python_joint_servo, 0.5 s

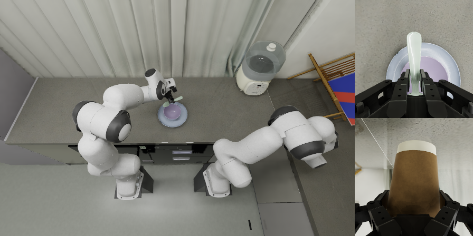R joints -68 19 -15 -129 83 102 -11, 287 -763 137, 94 13 -32, -13 99 2, 78. L joints 0 3 -28 -132 -30 145 27, 482 -2 161, 6 -38 -92, -97 -23 3, 16. Camera -186 1 1137, 47 -3 -88, -3 -100 2
right.servo_j([-1.184, 0.338, -0.257, -2.255, 1.447, 1.772, -0.190])
right.gripper.move(0.078)
left.servo_j([-0.001, 0.057, -0.490, -2.308, -0.517, 2.539, 0.463])
left.gripper.move(0.016)

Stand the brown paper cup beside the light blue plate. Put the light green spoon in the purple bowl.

right.servo_j([-1.073, 0.128, -0.174, -2.521, 1.308, 1.749, -0.290])
left.servo_j([-0.063, 0.190, -0.545, -2.378, -0.646, 2.810, 0.546])
left.gripper.move(0.000)
